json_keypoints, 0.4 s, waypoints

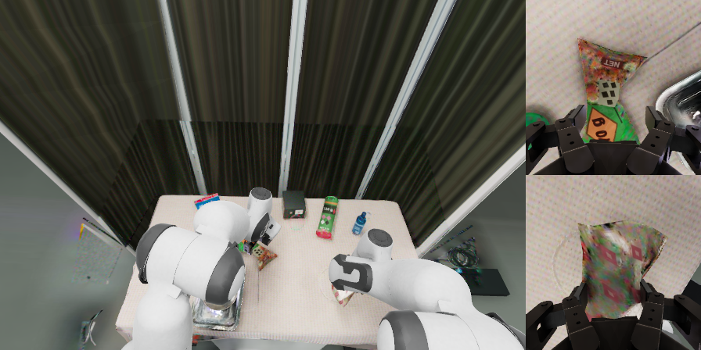R 376 -281 113, 0 -1 -100, -86 -51 0, 56. L 505 95 81, -7 6 -100, -86 50 9, 68. Camera -58 32 1149, 67 5 -74, 9 -100 2
{"right": {"points": [376.1, -280.2, 233.1, 409.0, -261.5, 113.0, 343.4, -300.2, 113.2]}, "left": {"points": [513.4, 87.9, 200.6, 467.6, 116.7, 84.8, 543.2, 72.7, 77.3]}}

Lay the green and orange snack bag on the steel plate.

{"right": {"points": [376.0, -280.4, 233.1, 408.9, -261.5, 113.1, 343.4, -300.1, 113.2]}, "left": {"points": [518.4, 85.5, 196.1, 480.2, 107.5, 76.2, 555.6, 62.8, 76.1]}}
